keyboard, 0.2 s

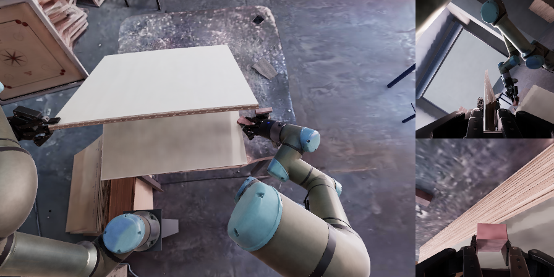R 160 906 399, -55 67 50, -68 0 -74, 36. L -448 621 271, 99 -3 12, 9 84 -53, 16. Camera 1012, 0 94 34, 100 0 0

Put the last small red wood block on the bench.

R> d47 i1 e4 j1 x36 L> x16
